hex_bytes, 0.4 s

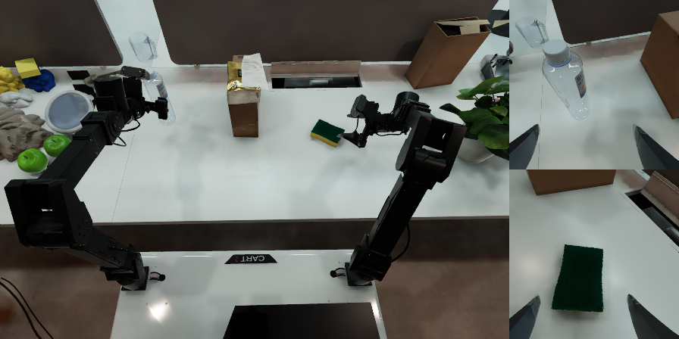R 306 752 623, -69 59 42, 46 -10 88, 84. L -308 620 611, 15 53 83, 98 3 -20, 84. Camera 835, 0 86 51, 100 0 0

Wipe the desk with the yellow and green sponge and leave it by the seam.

73D7C27927E382D8B10027D17B18A183B80777B000
